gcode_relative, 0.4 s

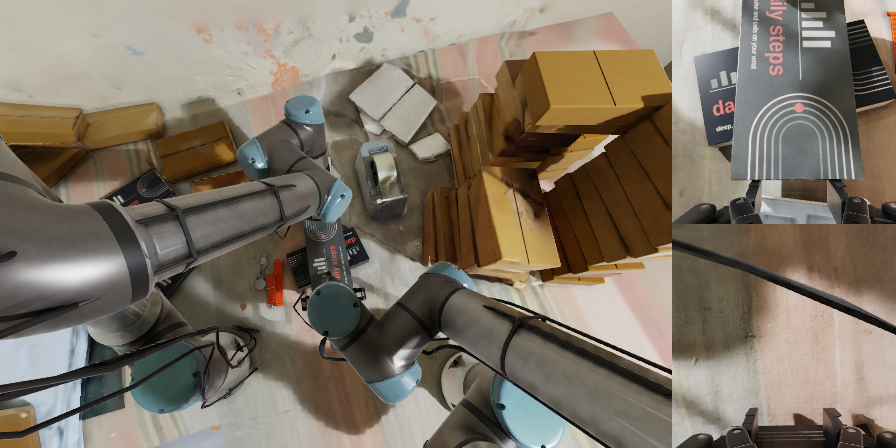R 176 35 44, 19 5 -98, -23 97 1, 56. L 398 86 37, -30 -6 -95, -23 97 1, 56. Camera 81 2 761, 37 5 -93, 7 -100 -3

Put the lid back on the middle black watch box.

T1 G91 G1 X21.7 Y7.8 Z-0.7 A-0.4 B-0.9 C-0.9 S56.4
T2 G91 G1 X21.9 Y4.9 Z2.8 A-0.6 B-1.3 C-0.7 S56.8
